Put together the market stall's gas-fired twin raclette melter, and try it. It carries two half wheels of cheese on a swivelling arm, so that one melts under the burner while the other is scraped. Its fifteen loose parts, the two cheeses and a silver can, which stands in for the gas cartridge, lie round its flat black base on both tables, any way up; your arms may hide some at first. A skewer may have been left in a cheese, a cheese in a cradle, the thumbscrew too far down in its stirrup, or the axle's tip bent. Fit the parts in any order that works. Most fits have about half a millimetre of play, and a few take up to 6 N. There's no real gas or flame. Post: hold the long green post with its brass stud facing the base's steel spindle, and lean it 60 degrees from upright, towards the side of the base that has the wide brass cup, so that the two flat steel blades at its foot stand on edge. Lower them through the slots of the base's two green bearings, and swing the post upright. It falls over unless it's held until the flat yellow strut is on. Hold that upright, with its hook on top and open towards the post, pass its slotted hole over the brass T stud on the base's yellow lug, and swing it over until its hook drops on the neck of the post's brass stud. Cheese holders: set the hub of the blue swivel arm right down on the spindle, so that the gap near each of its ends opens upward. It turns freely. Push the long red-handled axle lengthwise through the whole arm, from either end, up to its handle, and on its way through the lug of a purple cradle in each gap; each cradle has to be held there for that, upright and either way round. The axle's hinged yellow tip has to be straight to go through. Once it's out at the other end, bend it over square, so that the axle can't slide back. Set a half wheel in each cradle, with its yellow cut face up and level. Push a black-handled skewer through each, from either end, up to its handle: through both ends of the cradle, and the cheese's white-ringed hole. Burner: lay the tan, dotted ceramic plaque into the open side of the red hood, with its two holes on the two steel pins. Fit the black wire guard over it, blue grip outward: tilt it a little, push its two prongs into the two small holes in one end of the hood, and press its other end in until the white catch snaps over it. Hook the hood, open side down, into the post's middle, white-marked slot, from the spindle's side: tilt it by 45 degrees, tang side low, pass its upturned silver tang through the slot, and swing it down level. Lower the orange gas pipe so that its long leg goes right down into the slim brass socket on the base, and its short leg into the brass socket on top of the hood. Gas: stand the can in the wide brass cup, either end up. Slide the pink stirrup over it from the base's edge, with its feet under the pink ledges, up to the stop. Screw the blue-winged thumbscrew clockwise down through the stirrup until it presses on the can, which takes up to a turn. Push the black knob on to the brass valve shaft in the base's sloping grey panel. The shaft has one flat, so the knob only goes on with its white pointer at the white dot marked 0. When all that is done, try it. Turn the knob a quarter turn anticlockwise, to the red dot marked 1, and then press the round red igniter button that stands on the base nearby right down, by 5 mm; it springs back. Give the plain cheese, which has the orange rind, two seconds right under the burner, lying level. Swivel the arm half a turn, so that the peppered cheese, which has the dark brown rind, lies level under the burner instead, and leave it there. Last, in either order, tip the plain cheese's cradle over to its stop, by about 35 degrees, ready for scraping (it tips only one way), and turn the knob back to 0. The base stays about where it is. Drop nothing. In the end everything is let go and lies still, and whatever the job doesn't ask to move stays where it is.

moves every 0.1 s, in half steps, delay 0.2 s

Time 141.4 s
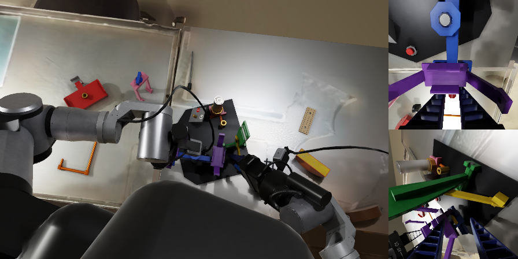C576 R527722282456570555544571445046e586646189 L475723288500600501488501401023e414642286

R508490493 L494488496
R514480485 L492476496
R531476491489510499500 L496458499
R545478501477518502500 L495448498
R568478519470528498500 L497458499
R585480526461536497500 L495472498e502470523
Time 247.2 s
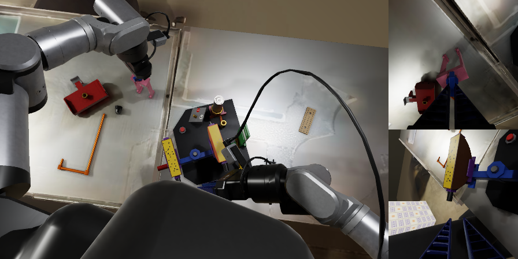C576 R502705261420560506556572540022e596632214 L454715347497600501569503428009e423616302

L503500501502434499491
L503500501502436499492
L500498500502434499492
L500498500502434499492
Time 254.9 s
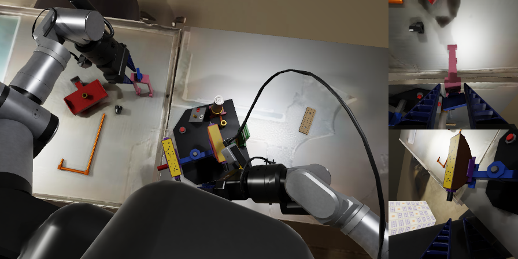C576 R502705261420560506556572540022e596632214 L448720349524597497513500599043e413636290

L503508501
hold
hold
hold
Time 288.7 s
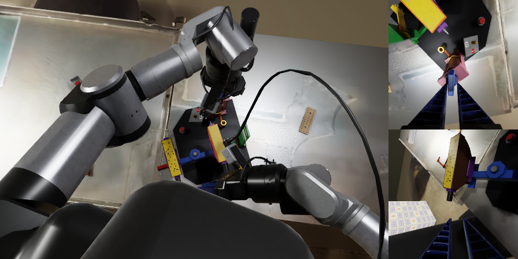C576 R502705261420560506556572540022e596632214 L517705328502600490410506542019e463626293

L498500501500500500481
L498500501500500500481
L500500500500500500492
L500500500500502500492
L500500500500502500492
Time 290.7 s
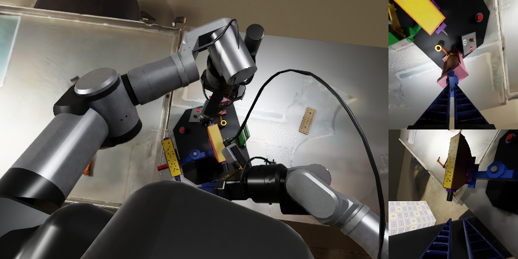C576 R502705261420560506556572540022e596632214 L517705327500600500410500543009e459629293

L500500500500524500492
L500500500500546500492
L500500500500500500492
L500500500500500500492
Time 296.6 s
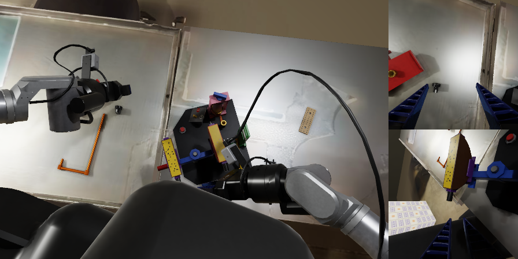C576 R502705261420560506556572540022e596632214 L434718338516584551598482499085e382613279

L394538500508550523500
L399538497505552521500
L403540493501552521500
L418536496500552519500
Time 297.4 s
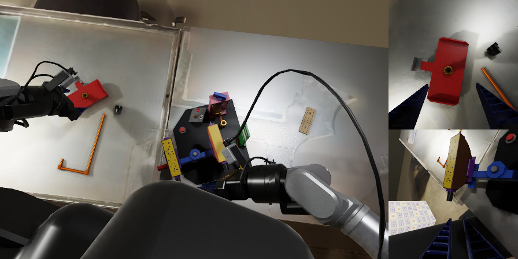C576 R502705261420560506556572540022e596632214 L398735335530587538569508428085e381614277

L479508501501514504500
L490504501501506502500
L496500501
hold
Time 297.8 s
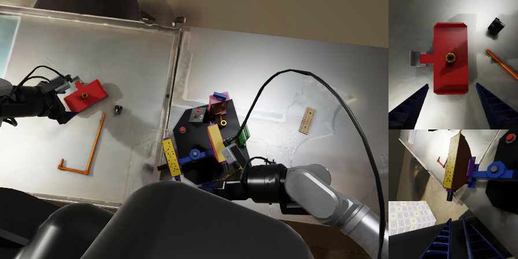C576 R502705261420560506556572540022e596632214 L392738333532589534556511418085e383619277

hold
L502508506
L506516511
L510524511
L509526514
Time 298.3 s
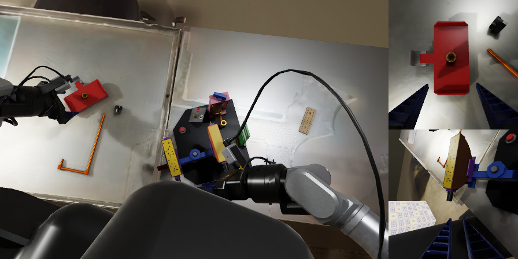C576 R502705261420560506556572540022e596632214 L392740334532589533556511418085e384620277

L509526514
L507524514
L505520513
L503516509
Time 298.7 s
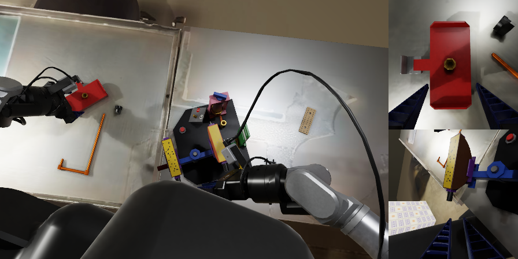C576 R502705261420560506556572540022e596632214 L395745336532589533556511418085e388627279

L498506507
hold
hold
hold
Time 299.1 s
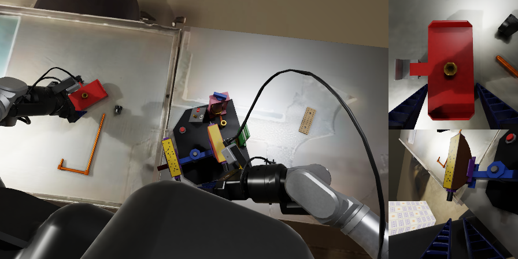C576 R502705261420560506556572540022e596632214 L396748337532589533556511418085e391631279

hold
L500500500502500499460
L500500500502500499460
L500500500500500500460
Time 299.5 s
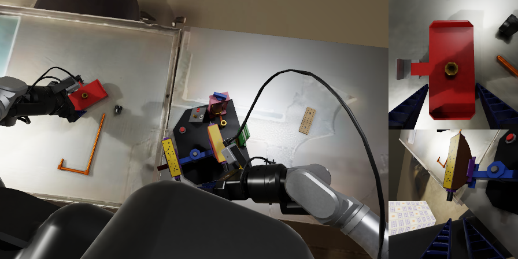C576 R502705261420560506556572540022e596632214 L396748338532589534556511418078e391631279

L502500499500500500460
L500500500500500500460
L500500500500500500460
hold
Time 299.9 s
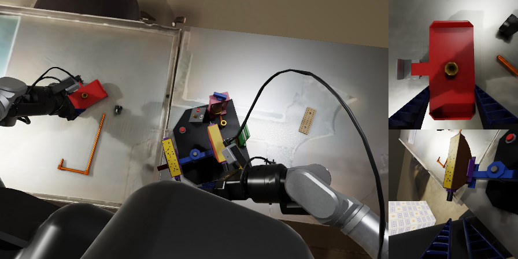C576 R502705261420560506556572540022e596632214 L396748338532588534556512418070e391631279

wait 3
R511500496502504499526 L500488500
R523498494502508499526 L502474499
R549496489502514499514 L513458489496498493490
R570492489503522501500 L528452476492496488490
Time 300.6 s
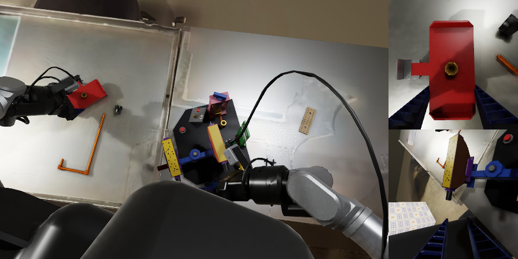C576 R504705260420560508557572539040e597630211 L395746338531589534556512418070e390629279

R595492482504530499500 L544446455484492478490
R609490479506534498500 L561442437476488468490
R617488479506538494500e521418414 L571432425469484464490
R622488479506540492500e512412424 L578426420462482464490
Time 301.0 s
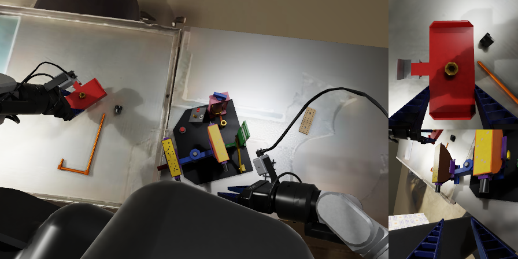C576 R520703258423559524564570531047e602621197 L400736331540587528561498421070e383617279

R619488478504538488500 L583424423458482464490
R623490481505538484500 L582426425456480464490
R618484487508536480500 L580428430455480469490
R615484490509538476500 L580430432452482472490
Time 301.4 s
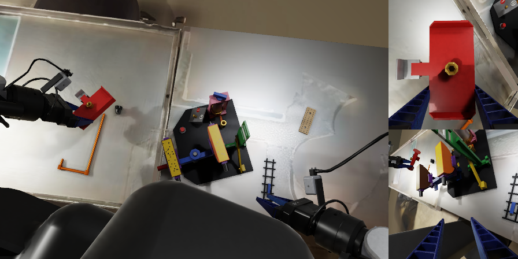C576 R547700254438563547576564514047e604604181 L415720316559580512567460437070e380605278

R596484496506532475500 L580430438452482472490
R581482502505526473500 L577432442451482475490
R557480512505518473500 L578436445450482477490
R539482516505512477500 L580436449450482477490
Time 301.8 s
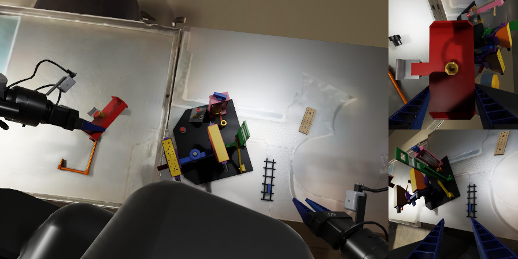C576 R570697254465568564588548497047e602592172 L431706302574568496563429468070e379600278

R519484517505506484500 L580436451450482477490
R506490513502502489500 L579438454448482478490
R501502516500500494500 L582440455446482478490
R505512521498502494500 L582440457449482480490
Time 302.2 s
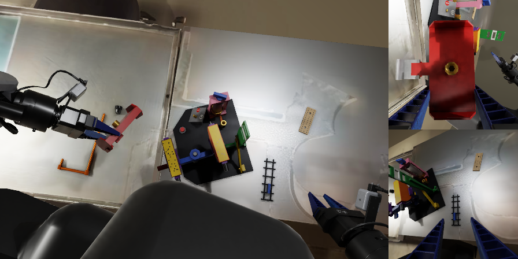C576 R578694257481570569593535491047e601588170 L447693293585551485553415508070e380599279

R509520526496504495500 L584440461448484478490
R509524533494504496500 L584440462446486478490
R510526537494504494500 L584442467446486478490
R510526537496504493500 L584442469445486477490e507540502
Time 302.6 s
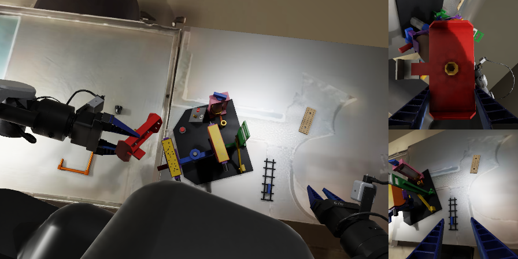C576 R579697262485572567594531488047e603590176 L464681286593531481536420547070e381602280

R515544562492508490500 L588444472445488475490e511550502
R524566587487512486500 L590444478447490474490
R525570603486512484500 L593444481448494473490
R529570602486514484500 L594442484448494471490
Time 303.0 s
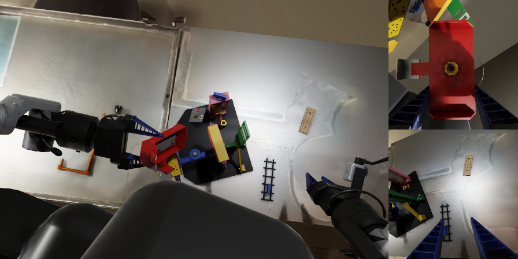C576 R582706272494577563595523481047e606601186 L481671281598508483518442579070e384611282

R528570600486514484500e473596598 L587448489452498472490
R530570600486514484500e457588604 L579454490459502472490
R529562590488514485500 L563466499469502479490
R529556579488512485500 L549472502475502483490
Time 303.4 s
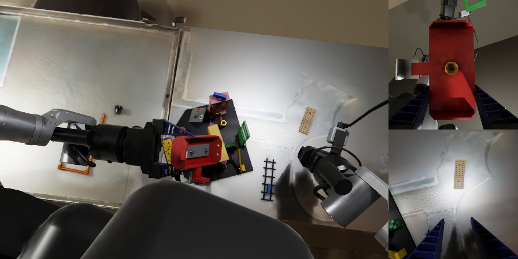C576 R587721293509584553595509470047e602620207 L500660278598483488507472596070e391623284

R525546559490510489500 L533480503483500489490
R521534548493508492500 L522486501491500493490
R517524530494504494500 L510494503
R510514518496502495500 L503496503
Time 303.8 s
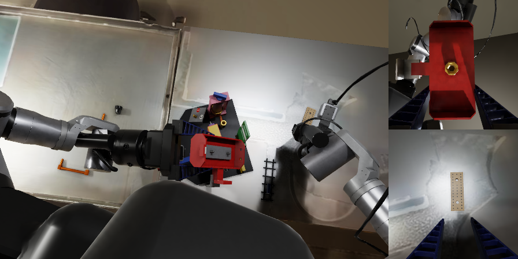C576 R591731307519586547593500463047e593631224 L509656277596472490506487599070e398631285

R507506508 L499496504
L501496502
L501496502
L501496502
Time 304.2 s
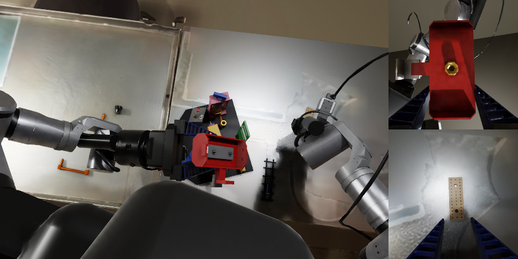C576 R593735311523587544592496461047e588633230 L510656278595471491506488599070e399632285

L501496502
L501496502
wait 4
R504508505501502504500
R505516509
R510522511504502505500
R509526514504500507500
R514528510
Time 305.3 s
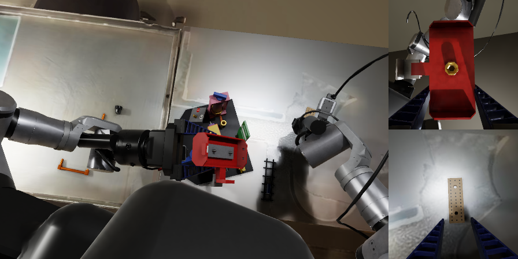C576 R594737312522587544592497461047e587634231 L510655278595470491506488599070e399632285

R510526511
R508520512
R507516508
R506508504
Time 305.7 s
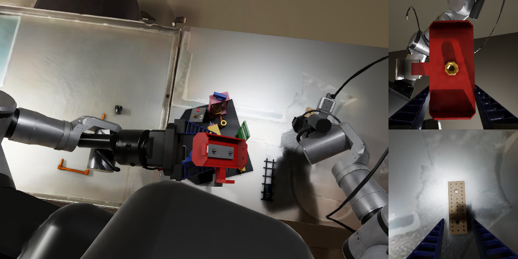C576 R595742315519587546592500461047e582637234 L510655278595470491506488599070e399632285

hold
hold
hold
hold
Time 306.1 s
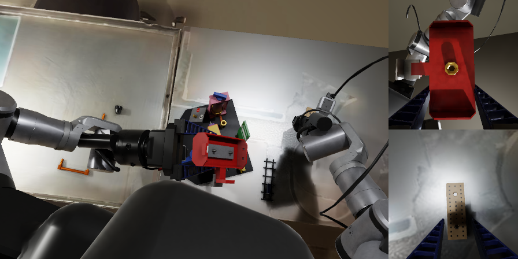C576 R596744316520587545592500461047e580638235 L510655278595470491506488599070e399632285

R500500500500500500460
R500500500500500500460
R500500500500500500467
R500500500500500500469
R500500500500500500469
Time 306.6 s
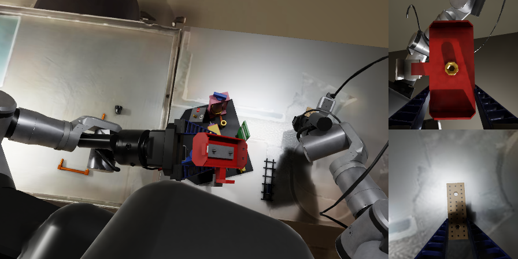C576 R596744316519587545592500461032e580638235 L510655278595470491506488599070e399632285

R500500500500500500469
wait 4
R500488500 L501500502491504499490
R500474500 L501502504482506498490
R499450492509500501490 L501510508470512498490
R497434484516500503490 L499512509457518498490
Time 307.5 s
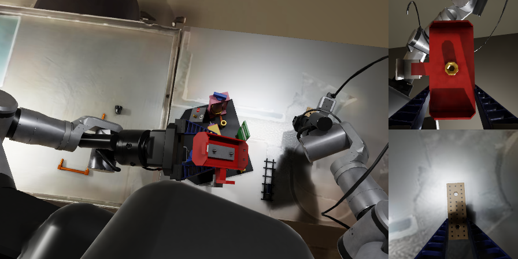C576 R596743316520587545592500460032e582637233 L510654278594468491508493599070e400633285

R487420462529496505490 L501512510454522497490
R479404452542494505490 L501512510453522497490
R468400437542488505490 L502514512453522497490
R459392442544484504490 L500514513454524497490
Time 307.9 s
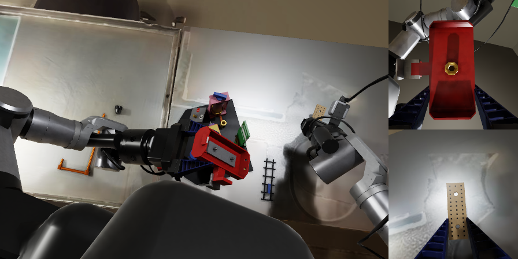C576 R597727311519578560592507461032e594631218 L511655279592462489522526594070e405635287

R453392442540480501490 L501512510461522499490
R448396442535476498490 L501510510466520499490e509520489
R439398447525470498490 L500510506477514500490e501518485
R436402448518466496490e507428430 L499508509487506500490
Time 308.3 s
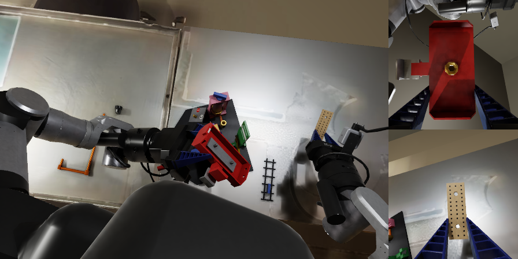C576 R589704300509555583596517478032e600625190 L511656281588455487539554575070e410638287

R422402457510456499490 L499506504494504502490
R413414456499450503490 L501506502
R412418465493448504490 L501506502
R410426467487446506490 L499506503
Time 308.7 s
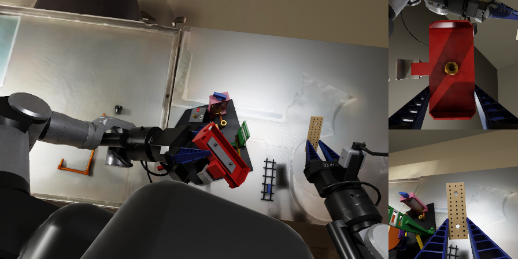C576 R576686291488546588598517504032e602612176 L511657281587453487543560568070e411641286

R431444479487456506490 L499506503e492506490
R452462491489470506490 L498506501e490508489
R461474490489474506490 L498506505
R459472491491474505490 L499506503
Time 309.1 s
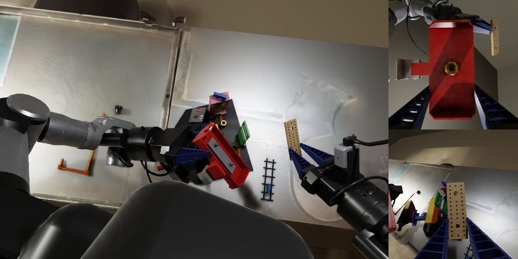C576 R557671284453551572588525540032e605591182 L511657281587453486543560567070e410641285

R441464489485464512490 L501506502
R421454485479454518490 L501506502
R421454491479454520490 L501506502
R422458493480458522490 L498506501
